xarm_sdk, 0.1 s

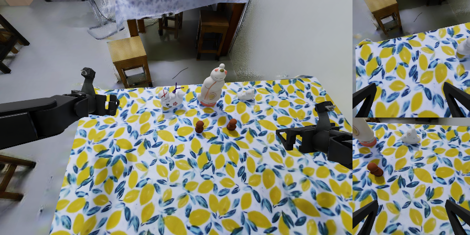R 440 -355 161, 66 10 -74, 15 -99 -1, 99. L 551 287 161, 66 -10 -74, -15 -99 1, 96. Base. Camera 217 26 622, 50 0 -86, 1 -100 0
right.set_servo_cartesian([439.7, -354.8, 161.1, -179.3, -42.2, 7.9])
right.set_gripper_position(844)
left.set_servo_cartesian([551.0, 287.0, 161.4, 179.6, -41.9, -8.3])
left.set_gripper_position(816)
base.move(0.0, 0.0, 0.0)

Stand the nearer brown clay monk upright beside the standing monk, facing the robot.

finish()
